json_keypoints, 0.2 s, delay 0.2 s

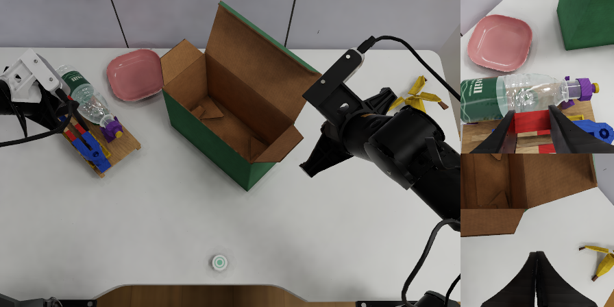R 286 -161 275, 51 10 -85, 62 -73 28, 0. L 395 303 171, 41 -46 -79, -73 -69 3, 30. Camera -5 2 856, 39 -1 -92, 0 -100 1
{"right": {"points": [225.0, -173.3, 377.5, 279.9, -153.9, 272.1, 292.4, -168.5, 277.8]}, "left": {"points": [345.8, 358.6, 265.3, 376.5, 285.8, 171.6, 412.8, 320.1, 170.1]}}

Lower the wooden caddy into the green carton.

{"right": {"points": [225.1, -173.2, 377.4, 279.9, -154.0, 271.9, 292.3, -168.6, 277.6]}, "left": {"points": [301.7, 314.0, 327.2, 347.9, 252.2, 234.8, 362.3, 266.1, 234.8]}}
